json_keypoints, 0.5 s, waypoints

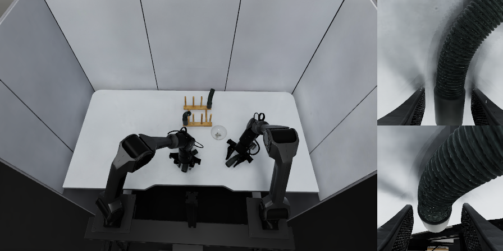R 258 -192 21, -40 43 -81, -74 -68 0, 46. L 232 33 16, -11 3 -99, -21 -98 0, 46. Camera -196 -11 1059, 53 3 -85, 2 -100 -2
{"right": {"points": [305.3, -243.8, 118.4, 281.8, -169.3, 21.5, 233.3, -213.9, 21.4]}, "left": {"points": [244.7, 29.9, 135.7, 224.8, 0.8, 16.4, 238.8, 65.4, 16.6]}}

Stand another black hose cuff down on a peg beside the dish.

{"right": {"points": [306.3, -244.0, 117.5, 284.4, -169.6, 20.2, 235.9, -213.9, 19.5]}, "left": {"points": [244.7, 29.8, 135.7, 224.8, 1.0, 16.4, 238.8, 65.2, 16.6]}}
